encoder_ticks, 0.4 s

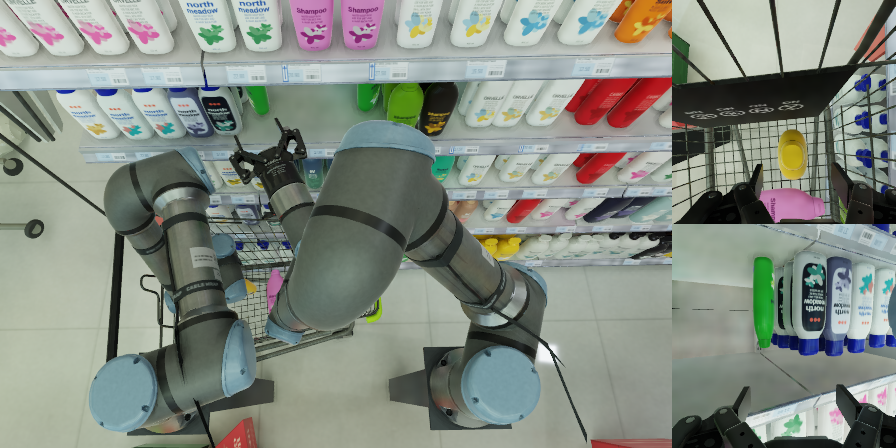R joints -21 -131 -124 74 46 180, 504 118 207, 91 42 -2, -42 91 -1, 87. L joints -72 -187 -106 24 99 -72, 380 340 -507, -4 17 -99, 100 1 -3, 72. Camera -4 -48 948, 37 1 -93, -2 -100 -1
1811,560,639,2887,2567,4091,87,1234,-81,841,2323,3180,1223,72

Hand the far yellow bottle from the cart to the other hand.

1811,559,639,2887,2567,4091,88,1242,-137,903,2317,3181,1235,73
